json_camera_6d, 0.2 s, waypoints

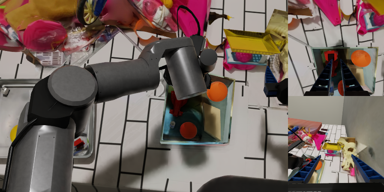R 344 -60 817, -2 -61 79, 100 -3 0, 101. L 127 -34 997, 16 6 99, 96 21 -17, 23. Camera 1005, 0 -27 -96
{"right": {"position": [0.344, -0.060, 0.817], "rotation": [-0.024, -0.790, -0.612, 1.000, -0.031, 0.001], "gripper": 0.101}, "left": {"position": [0.127, -0.034, 0.997], "rotation": [0.218, -0.976, 0.022, 0.963, 0.211, -0.166], "gripper": 0.023}}

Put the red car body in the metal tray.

{"right": {"position": [0.344, -0.060, 0.817], "rotation": [-0.024, -0.790, -0.612, 1.000, -0.031, 0.001], "gripper": 0.101}, "left": {"position": [0.129, -0.035, 1.003], "rotation": [0.217, -0.976, 0.016, 0.963, 0.212, -0.169], "gripper": 0.024}}
